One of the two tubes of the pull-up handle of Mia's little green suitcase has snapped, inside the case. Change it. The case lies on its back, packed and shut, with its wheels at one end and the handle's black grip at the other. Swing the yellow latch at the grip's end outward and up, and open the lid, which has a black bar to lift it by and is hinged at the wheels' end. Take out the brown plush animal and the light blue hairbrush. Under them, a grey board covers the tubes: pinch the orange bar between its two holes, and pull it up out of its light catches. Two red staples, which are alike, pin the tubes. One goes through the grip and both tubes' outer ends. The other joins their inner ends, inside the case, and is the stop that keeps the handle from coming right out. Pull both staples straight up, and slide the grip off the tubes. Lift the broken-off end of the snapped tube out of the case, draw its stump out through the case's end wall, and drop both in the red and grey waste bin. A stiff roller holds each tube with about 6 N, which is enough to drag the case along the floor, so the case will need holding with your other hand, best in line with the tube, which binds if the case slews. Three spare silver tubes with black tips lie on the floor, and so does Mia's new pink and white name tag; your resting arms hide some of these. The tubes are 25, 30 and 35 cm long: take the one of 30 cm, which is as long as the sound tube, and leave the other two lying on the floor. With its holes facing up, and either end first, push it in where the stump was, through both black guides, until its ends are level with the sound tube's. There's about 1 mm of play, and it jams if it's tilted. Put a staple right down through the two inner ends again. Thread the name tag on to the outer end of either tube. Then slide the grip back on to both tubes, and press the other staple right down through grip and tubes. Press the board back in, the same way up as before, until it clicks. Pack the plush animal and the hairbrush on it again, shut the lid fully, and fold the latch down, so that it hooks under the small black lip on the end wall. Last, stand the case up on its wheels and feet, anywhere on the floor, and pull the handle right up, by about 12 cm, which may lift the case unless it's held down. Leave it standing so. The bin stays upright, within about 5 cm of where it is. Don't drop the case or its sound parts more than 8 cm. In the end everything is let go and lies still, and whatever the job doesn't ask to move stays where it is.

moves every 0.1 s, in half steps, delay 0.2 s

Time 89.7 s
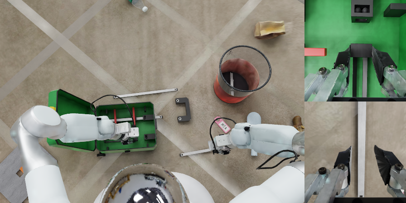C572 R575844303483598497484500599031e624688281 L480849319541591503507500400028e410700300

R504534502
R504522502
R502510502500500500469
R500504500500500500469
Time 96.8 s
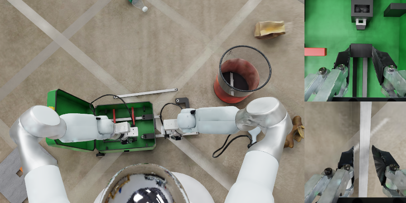C572 R523850321483599498492500600024e593704305 L479849319541591503507500400028e410700300

R566504506 L508500497
R614510510500502504500 L508500497
R630510511499502506500 L508500497
R647512513500504504500 L508500497
R637512514500502504500 L508500497
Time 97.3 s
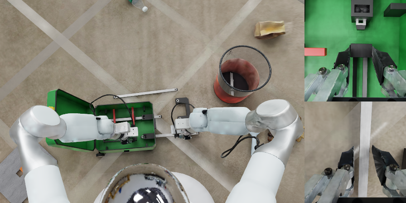C572 R537851322479598498491500600024e600702302 L479849319541591503507500400028e410700300

R601508511 L508500497
R570508506500502502500 L508500497
R526504498500500502476 L508500497
R514504497500500500476 L508500497
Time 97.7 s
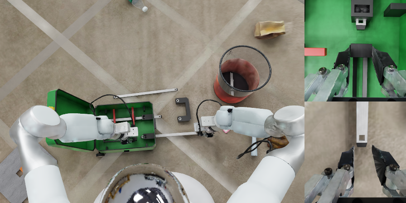C572 R560852325477597498492500600024e609698296 L479849319541591503507500400028e410700300

R500500496500500500483 L508500497
L508500497
L508500497
L508500497
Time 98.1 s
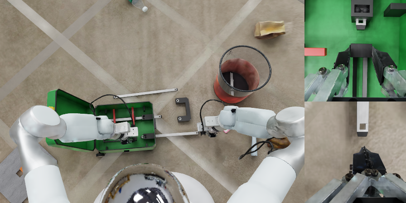C572 R563853325476597498492500600000e610698295 L479849319541591503507500400028e410700300

R494500497 L508500497
R486502499 L508500497
R480500498 L508500497
R478500498 L508500497
R480498496 L508500497
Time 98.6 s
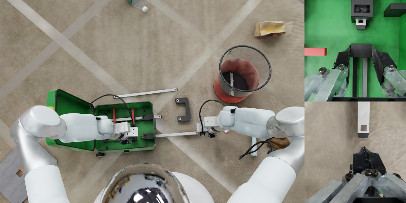C572 R562853325477597498492500600000e610698295 L479849319541591503507500400028e410700300

R480494498 L508500497
R476494498 L508500497
R468494499 L508500497
R458494498 L508500497
